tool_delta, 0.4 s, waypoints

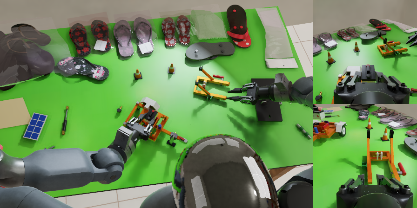R 302 1152 607, -79 57 23, 28 1 96, 28. L -24 1072 476, 41 51 76, 87 2 -48, 32. Camera 1206, 0 90 44, 100 0 0

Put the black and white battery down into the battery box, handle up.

R500500500500500500501 L489501506500501499468
